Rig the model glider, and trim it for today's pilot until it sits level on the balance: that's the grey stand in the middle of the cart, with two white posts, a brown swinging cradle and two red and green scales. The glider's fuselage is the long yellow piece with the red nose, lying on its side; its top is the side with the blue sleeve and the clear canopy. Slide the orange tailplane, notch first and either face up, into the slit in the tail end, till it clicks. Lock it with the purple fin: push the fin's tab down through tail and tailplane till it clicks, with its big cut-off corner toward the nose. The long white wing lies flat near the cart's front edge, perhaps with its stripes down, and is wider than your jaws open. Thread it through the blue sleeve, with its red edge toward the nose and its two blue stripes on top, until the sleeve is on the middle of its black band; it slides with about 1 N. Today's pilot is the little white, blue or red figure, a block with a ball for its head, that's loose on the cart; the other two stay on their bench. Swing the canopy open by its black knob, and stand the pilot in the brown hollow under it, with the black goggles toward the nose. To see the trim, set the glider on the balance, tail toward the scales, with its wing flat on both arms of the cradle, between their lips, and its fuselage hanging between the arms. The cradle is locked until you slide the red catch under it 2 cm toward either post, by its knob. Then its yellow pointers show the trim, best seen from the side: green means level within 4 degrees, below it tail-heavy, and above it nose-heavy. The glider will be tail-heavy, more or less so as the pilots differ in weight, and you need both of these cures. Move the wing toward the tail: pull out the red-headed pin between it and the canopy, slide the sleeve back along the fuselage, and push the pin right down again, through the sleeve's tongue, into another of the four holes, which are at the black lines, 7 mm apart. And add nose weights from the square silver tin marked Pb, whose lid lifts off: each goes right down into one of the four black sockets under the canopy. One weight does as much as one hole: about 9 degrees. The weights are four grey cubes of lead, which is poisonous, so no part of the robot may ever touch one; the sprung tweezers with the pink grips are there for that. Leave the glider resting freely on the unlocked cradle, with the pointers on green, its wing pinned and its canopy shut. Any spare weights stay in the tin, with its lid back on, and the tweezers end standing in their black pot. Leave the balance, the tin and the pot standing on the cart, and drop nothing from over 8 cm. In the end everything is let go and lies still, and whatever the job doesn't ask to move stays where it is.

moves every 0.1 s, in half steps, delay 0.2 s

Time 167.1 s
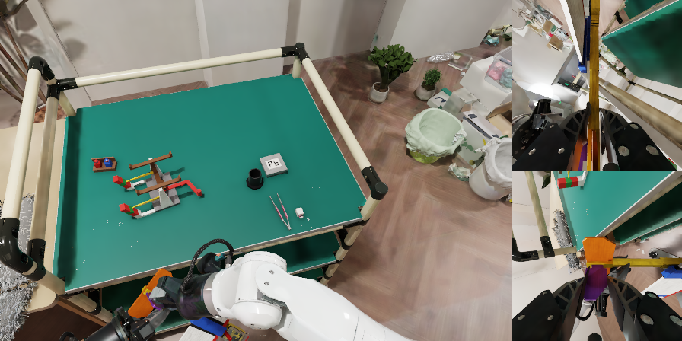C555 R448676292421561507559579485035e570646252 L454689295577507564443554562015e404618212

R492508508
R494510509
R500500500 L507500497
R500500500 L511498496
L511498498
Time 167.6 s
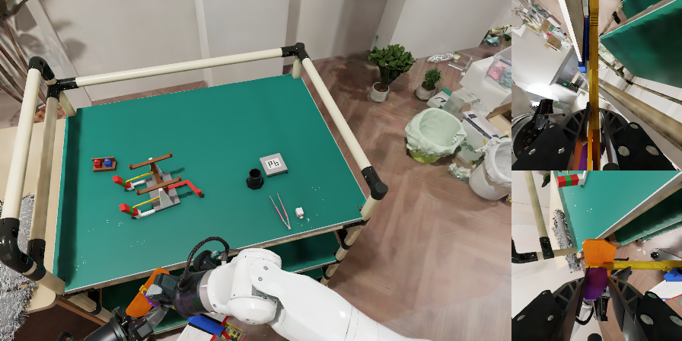C555 R447677293421561506559579486035e568646253 L453689296576508565442554561015e404618212

L509498498
L509498498
R502502500 L509498498
L509498498
R504502499500500500507 L509498498
R506502499 L509498498
R506502499500500500514 L509500498
R507502497500500500513 L507500497
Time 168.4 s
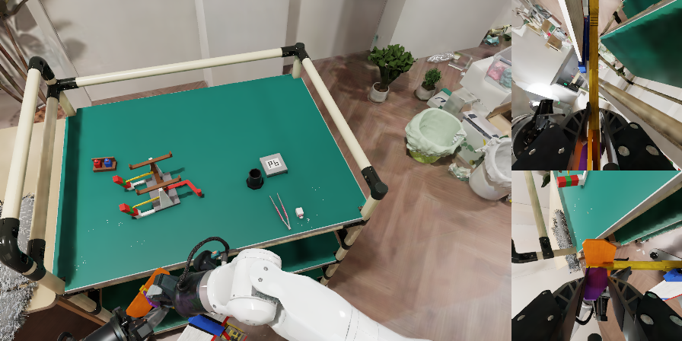C555 R447677293421561506560579486035e570646253 L453689295576508564443554562015e404618212

R539480501504502499505
R570460506507504497500 L494502501
R575470548529514490490 L496502501
R567492583551524485491 L496502501
R576500577541534491489 L496500501
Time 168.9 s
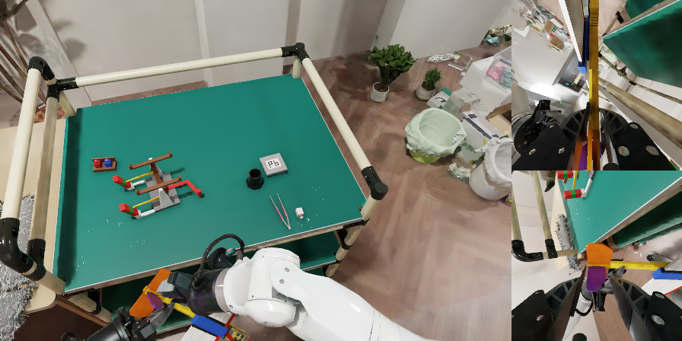C555 R458671299424562518562578492042e577645251 L455689295577507563444554563015e404618213

R589502568530540497493
R591498569534532487489e539502466 L474472512499502498490
R586492570541522475492e528496484 L453444524497504495490
R572486568546508461490 L438428537501504496490
R558486561547494449493 L440426535501504494490
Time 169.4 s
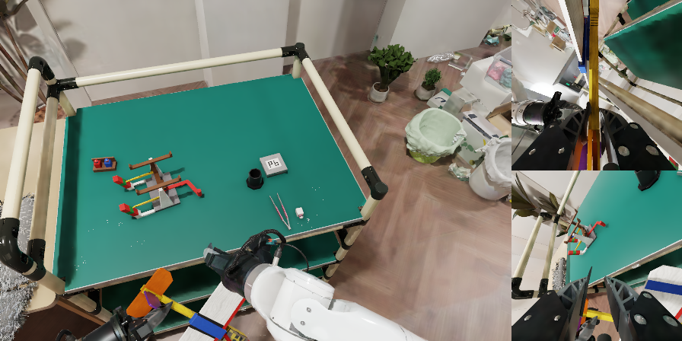C555 R479668320443554561570571502025e587644247 L450684297579507561446557562015e403616213

R529490535528494470500 L443426534499502496490
R510500511506500491500 L441426533499500496490
R502506499 L444422528497492497490
R502504500 L447420525492486500490
L468420507486472507490
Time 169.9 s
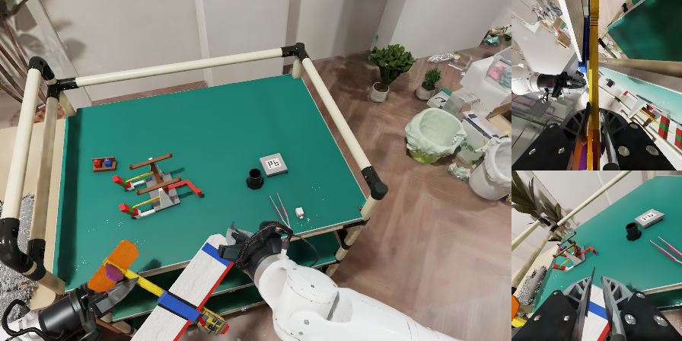C555 R487666328453552571584552517018e590641251 L436667304579506561448561560015e399606209

L482424498481460512490
L508436494481456504490
L521448509484452498490
L535464535487456485490
L540472559491456475490
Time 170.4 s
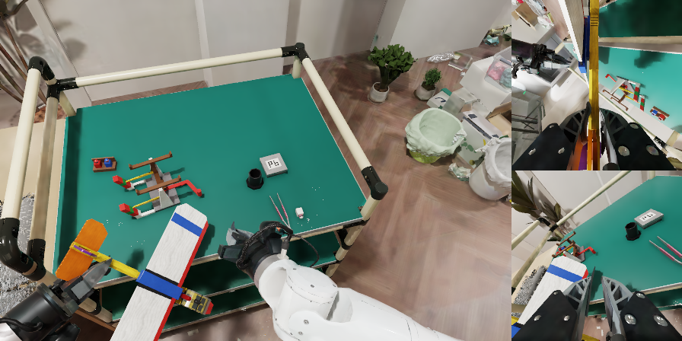C555 R487667328453552571584552517018e590641251 L430653307550523584428565524015e393593194

L544488574495460470490
L551494580500464465490
L538508564500474473490e514554561
L530514546500484482490e516548545
L509522525500490490490
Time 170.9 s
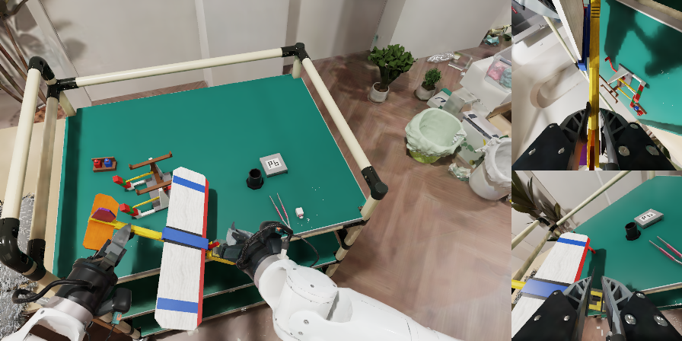C555 R487667328453552571584552517018e590641251 L439651325521518596445583496015e394598200

L506522508
L500514502
L502508500
L504504499
L504502499
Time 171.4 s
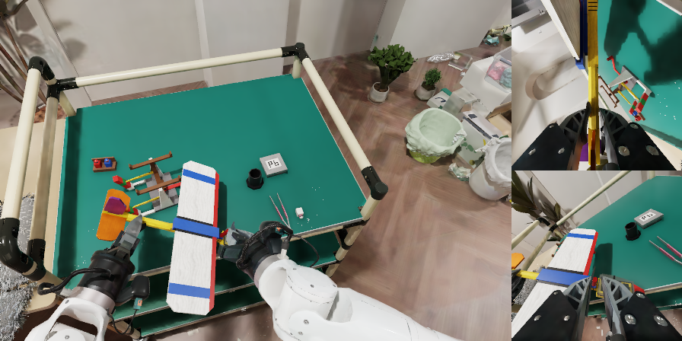C555 R487667328453552571584552517018e588642251 L439654327519517597447585495015e396602204

L502502499
L504502499
L502502499
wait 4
R490508489490514498500
R480518481482530496500
R471514491488518499500
R480516508496504501500
R497510514500502500481
R499502504500502500481
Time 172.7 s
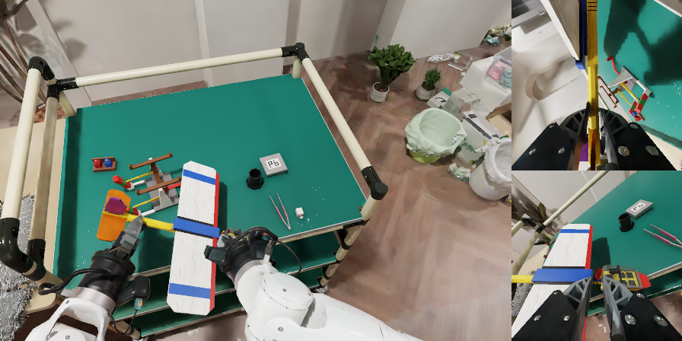C555 R483670326464559572586551501018e580645251 L440654327519517597447585495015e396602205

R500498502500500500492
R500498502500500500492
R501498502502500500492
R508488502
R514478501
R510482502
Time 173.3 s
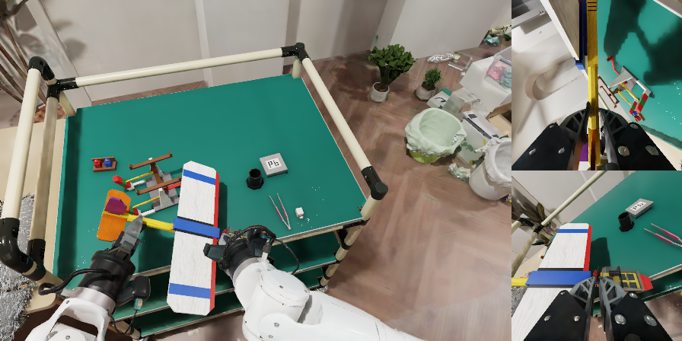C555 R483670327464559572586551501008e579645252 L440654327519517597447585495015e396603205

R503494503
R494494501
R487488501
R481486502
R479486501
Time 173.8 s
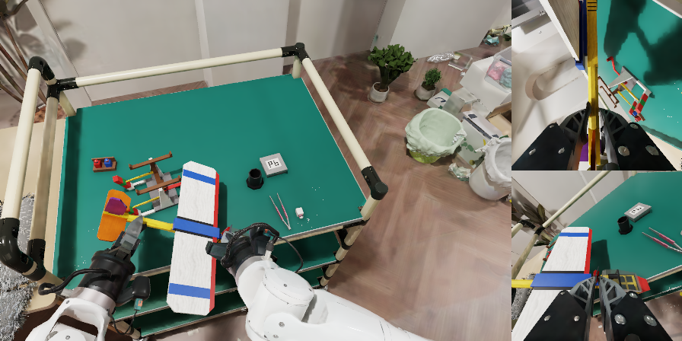C555 R483667327464559572586551501008e578644252 L440654327519517597447585495015e396602205

R481488502
R482488500
R490492500
R494494501
R494496501
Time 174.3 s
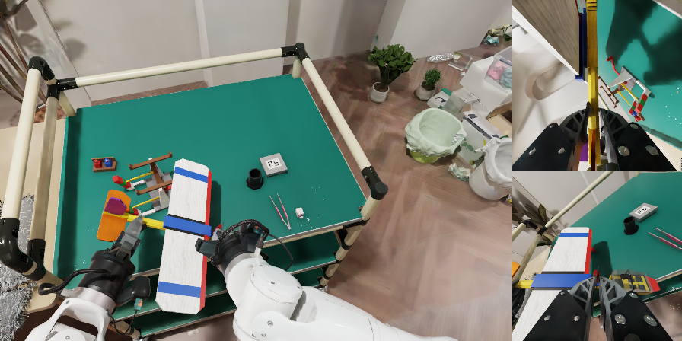C555 R480666327465559573586551500008e575644254 L439654327519517597447585495015e396602205

R496496501
R496496499
R496496499
R496496499
R496496499
R496496499
R496496499
R499498498
R502502499
R499506498
R495512497
R495512497
R493514496
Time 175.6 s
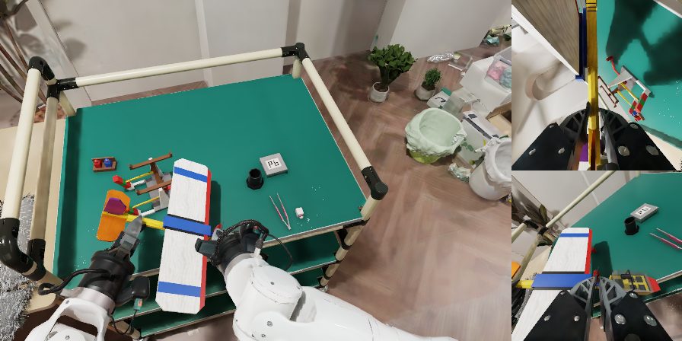C555 R479666327464558573586551501008e575645253 L439654327518517597447585495015e396602204

R493516496
R493514496
R497508497
R499504498
R499504498
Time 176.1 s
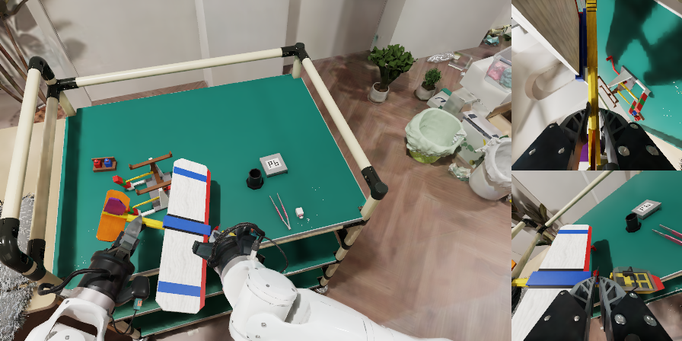C555 R478668327464558573586551501008e574645253 L439654327518517597447585495015e396602204

R499504498
R499504496
R499504496
R499504498
R500504498
R501502496498500500514
R501502496498500500511
R500502498498500500507
R502504499 L497496503
R514490483 L497496503
R524476467 L498498501
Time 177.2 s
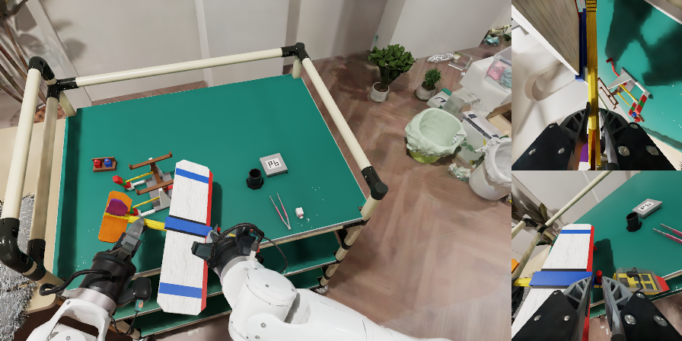C555 R478668326464559572586551501018e576645253 L440654327519518596447585495015e396603205

R535486475494496499505 L496498501
R540502489490494500505 L496498501
R543506502490496498500 L496498501
R525504500 L496498501
R520504503496498499507
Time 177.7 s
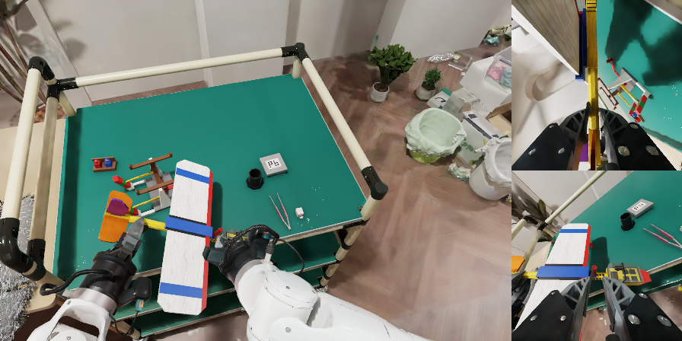C555 R485666322462563567586551501022e581644252 L440654327519518596447585495015e396603205

R520508501494498499507
R524508504497498497500
R520508503496498499500
R520508503494498499500
R520506503
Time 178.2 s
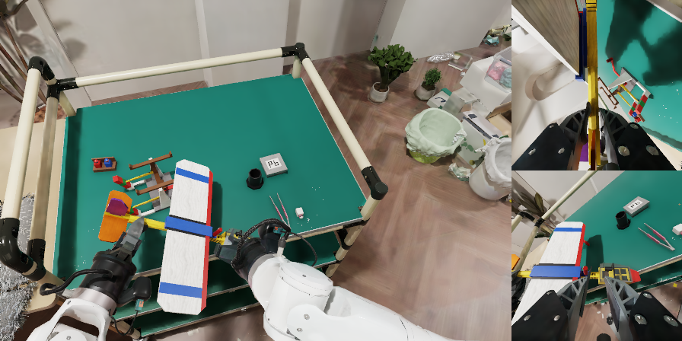C555 R488666322460565564586551502029e585642252 L440654327519518597447585495015e396603205

R520506503497498497500e510500492
R515506499
R508504502
R504504499
R504504499
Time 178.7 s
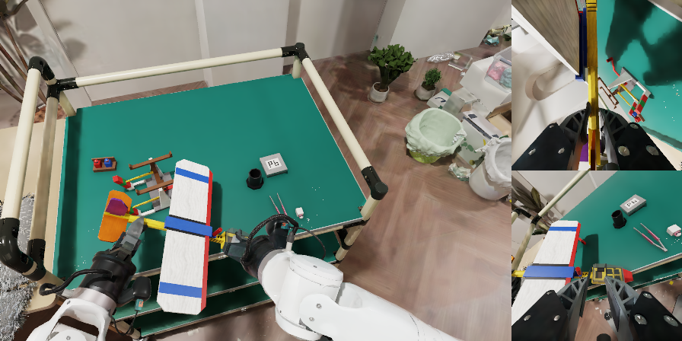C555 R491667323460567562586550502029e587642251 L440654327519518597447585495015e396603205

R504504499
R504504499
R504504501
R502502500
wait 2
R499510506
R497518512
R497520512500502502500
R494516509
R495510505
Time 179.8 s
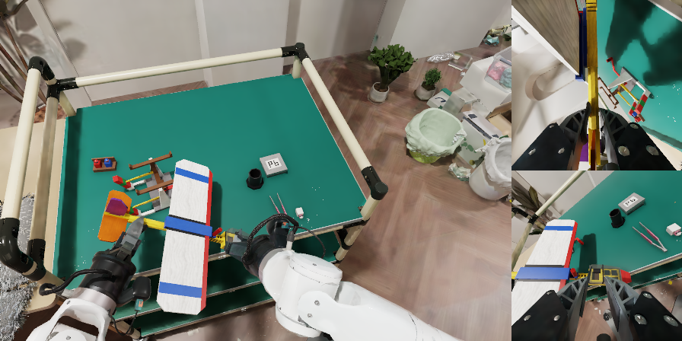C555 R492670325460568562587550501029e587642251 L440654327519518597447585495015e396603205

R493508504
R492508508
R491508510
R492504508
R493500503500500500481
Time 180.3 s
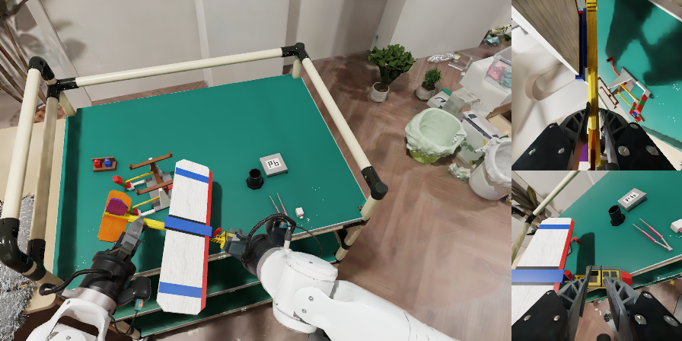C555 R491673326460568562586550500029e586642251 L440654327519518597447585495015e396603205

R494498501500500500481
R496498501500500500489
hold
hold
hold
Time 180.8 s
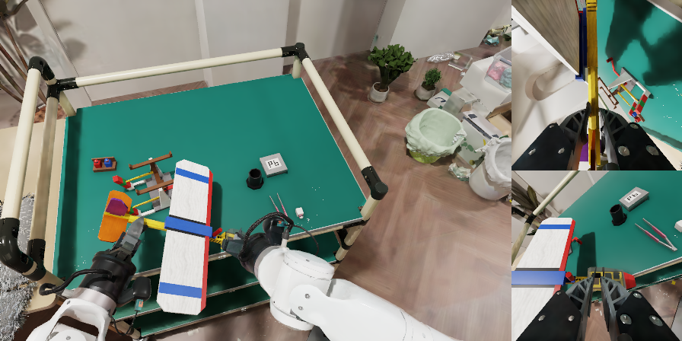C555 R490673327460568561586551500014e585643251 L440654327519518597447585495015e396602204

R500500502500500500506
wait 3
L502500500496506501490
L502500500492512500490
L500500500492516500490
L500500500492516498490
L500500500490516498490
L502500499490516500490
L500498500496508501490
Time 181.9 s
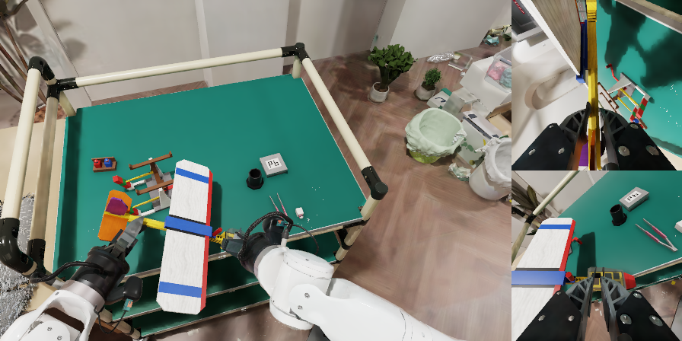C555 R490673327460568562586551500014e585643251 L440654327532525592447585495015e395600204

hold
hold
hold
R504496484508504500500
R507492471515508499500
R502500457515508499500
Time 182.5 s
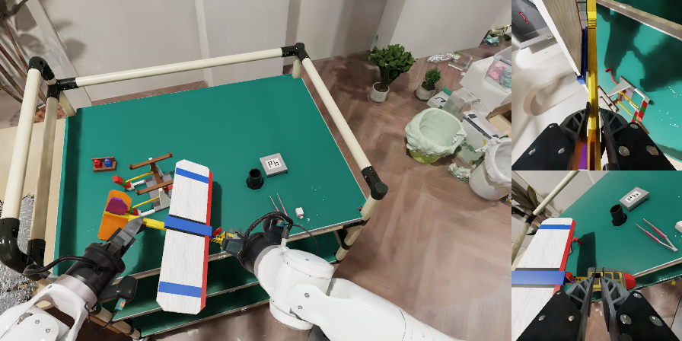C555 R490672327461566564586551500014e585643250 L440654327535527590447585495015e395599204

R498504456515508499500
R494512455512508501500
R490518456512508501500
R486526462512506501500
R482534465510506500500
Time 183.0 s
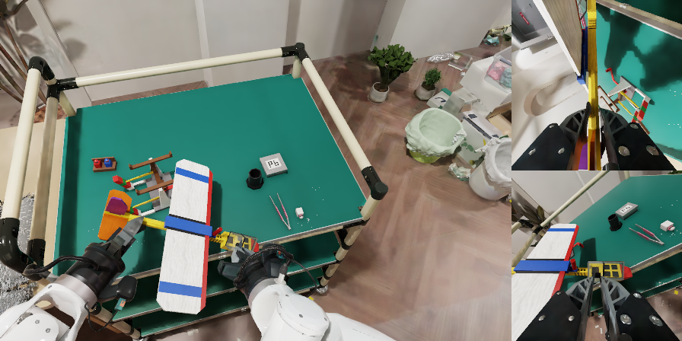C555 R490672318467555577586551500014e585646244 L440654327535527590447585495015e395599204

R480540473
R479546477
R491522494500500498516
R500508498500500498516
R500500498500500500510
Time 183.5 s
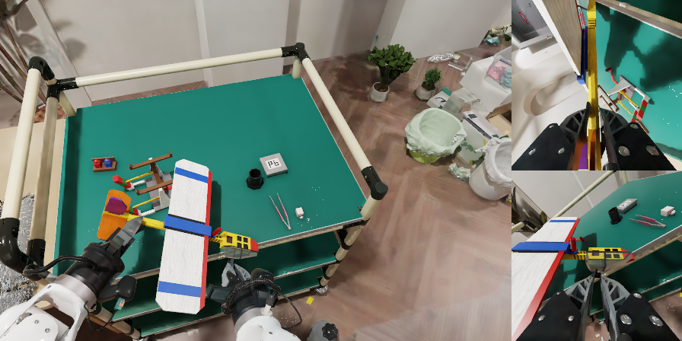C555 R486680313470551580586550501019e582649239 L440654327534527590447584495015e395599204

R497498497
R497498497
R499498498
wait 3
R516484477
R533468456503498497500
R555486492508496485500 L501476496501494496490
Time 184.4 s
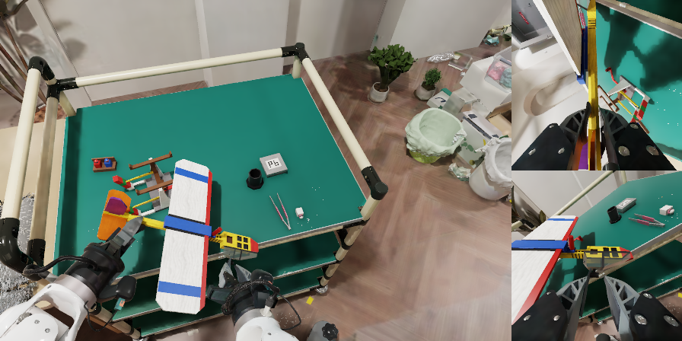C555 R487679311470551580587550500029e584648239 L440654327534527590447584495015e395599203

R569510537512494476500e549478499 L502452492504488493490
R581518564515494473500e551474504 L502452484510476482490
R585522565514496475500 L500466475514466475490
R587522568517496473500 L501518453515474473490
R583520567517494473500 L498554440519482474490
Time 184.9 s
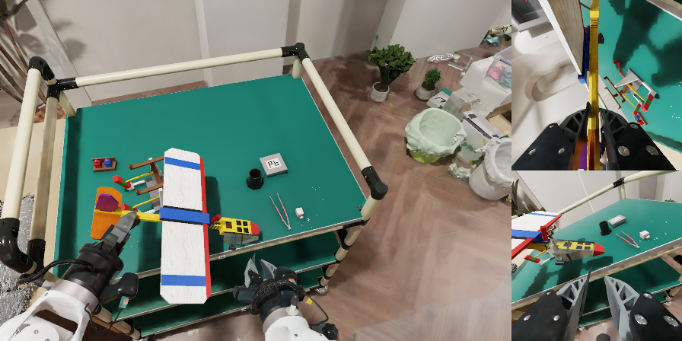C555 R504680318474548584594533510029e595643239 L439646324520518596458591492015e394599200

R583518567515494473500 L490584438513490480490
R584518569515496473500 L493590443509498486490
R584518569517496473500 L488586448511500488490
R585518567517496473500e522480503 L490588448511502488490
R552510541510498484500e511492498 L490590448509502488490
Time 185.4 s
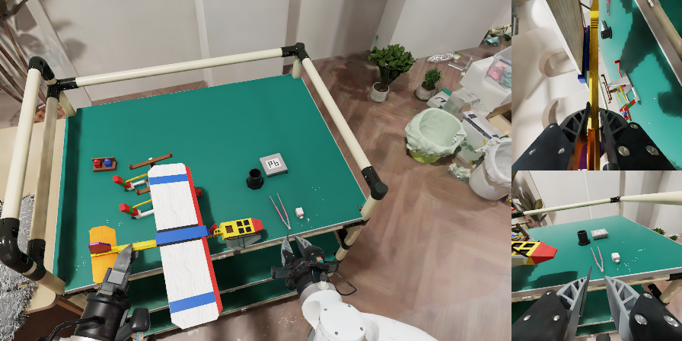C555 R527685336480540589598505519029e605635242 L436663309515497599477597506015e398610198

R522506513 L490588448509502488490
L495554470506500493490e522544493
L500522492e511520490
hold
hold
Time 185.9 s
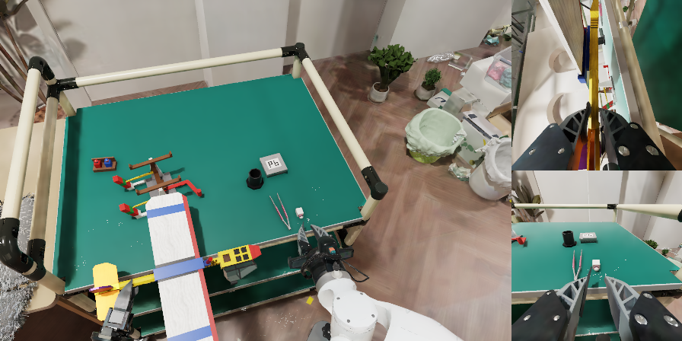C555 R531686339482539590598501520029e607634242 L434676301514490598484598512015e402619198

hold
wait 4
R496508518498496500500
R493514531498492500500
R494510536502494500500
R496508528502494500500
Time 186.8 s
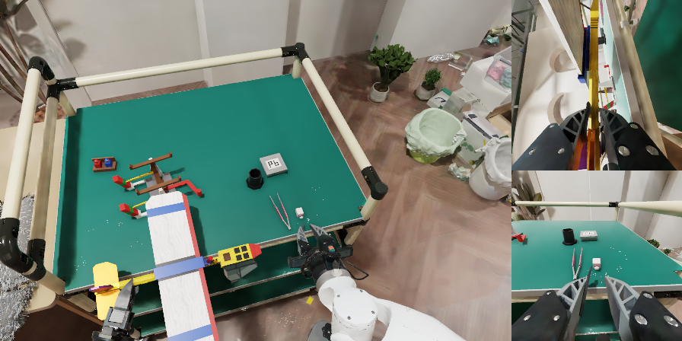C555 R530688342479540589597500523029e606634243 L435676301515490598484598512015e402620198

R495506519
R496504518
R492504515
R495504513
R495504513500498500500
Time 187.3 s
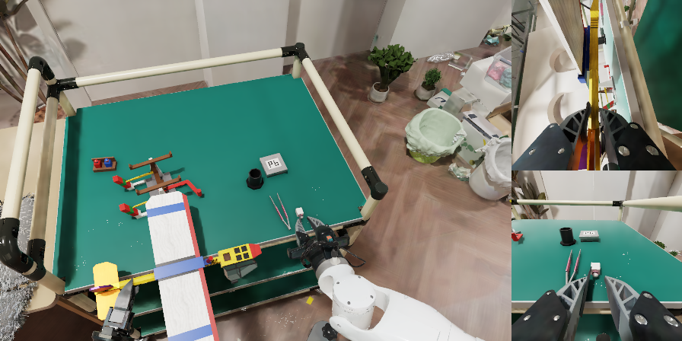C555 R530690347477539589597500525029e604634245 L435676301515490598484598512015e402620198

R492504515
R495502511
R495500503500500502470
R496500499500500500470
R496498501500500500484
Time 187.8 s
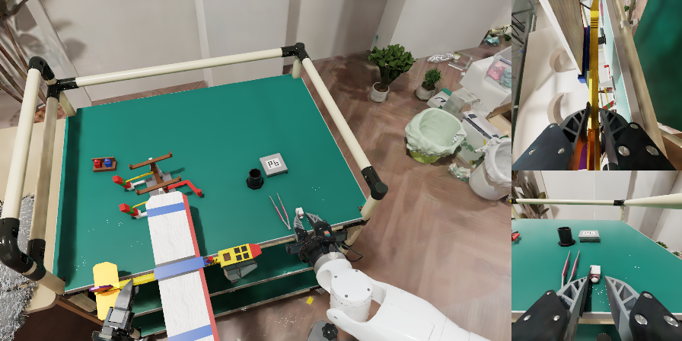C555 R529691350476539589597500526015e602635247 L435676301515490598484598512015e402620198

R496498501500500500486
R498498500500500502486
R498500500500500502486
hold
hold
hold
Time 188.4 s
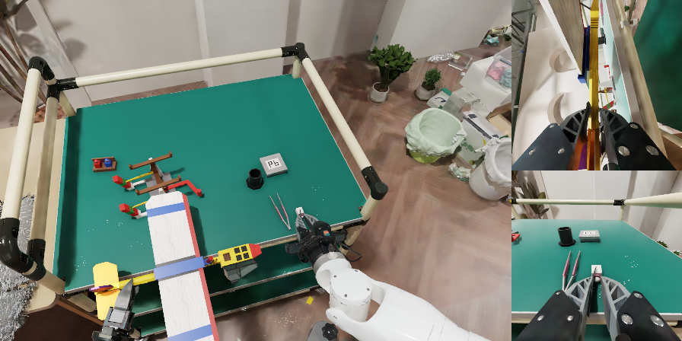C555 R529691350476539589597500526015e602635247 L435676301515490598484598512015e402620198

hold
R497470497494502501490
R494440492487506503490
R483424484471518512490
R473434473453528516490
R460430470448528519490
R463430473448530521490
R465432475450532519490e413528539
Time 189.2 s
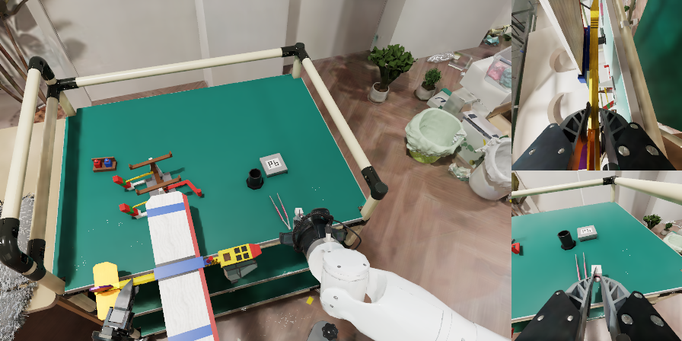C555 R525680342487568572599514504015e599634252 L435676301515490598484598512015e402620198

R463434475450532519490e417506557
R461444472449532523490
R464446477452534522490
R478458480453536516490e518360599
R468462480457538519490
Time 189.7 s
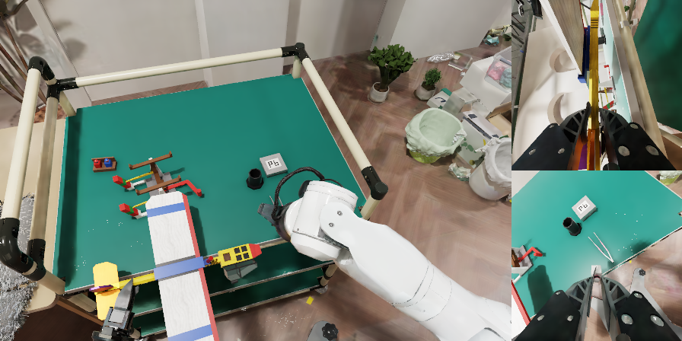C555 R512666330485594529588527460015e586628268 L435676301515490598484598512015e402620198

R459482472460540523490
R446494467461542528490
R437512461464544533490e488514497
R431524459466548533490e495528486
R436536458468548530490
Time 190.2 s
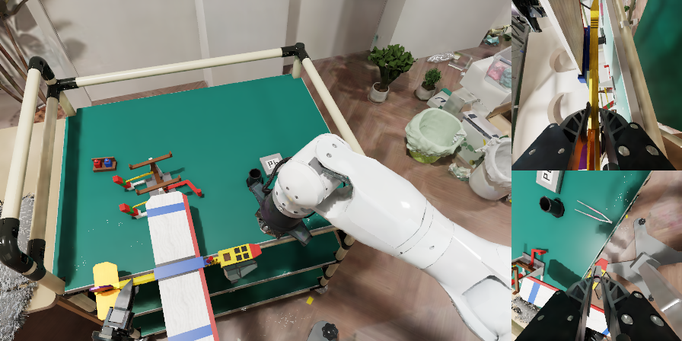C555 R499662322467594505561525425015e585618277 L435676301515490598484598512015e402620198

R428538456467548533490
R452548470478530522490
R475558486489512510490e476556463
R490536498495504503490e481536477
R497512495
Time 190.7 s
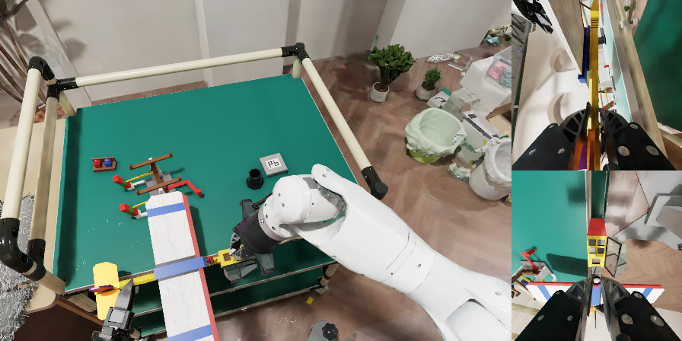C555 R486673316449586500529517406015e582627271 L435676301515490598484598512015e402620198

R501498502
hold
hold
R497504503
R493508504
R492512506
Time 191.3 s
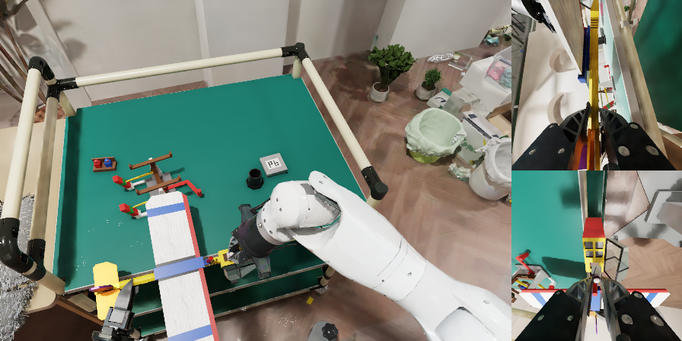C555 R485675315448586498529515405015e580631269 L435676301515490598484598512015e402620198

R495508505
R498504501e493510494
Re496508493
hold
hold
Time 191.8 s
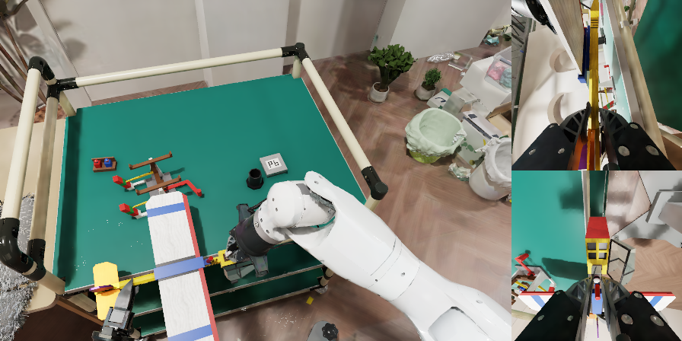C555 R484677316449586498529515405015e578632268 L435676301515490598484598512015e402620198

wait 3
R500506502
R500510502
R498512501
R498514500
R500510500
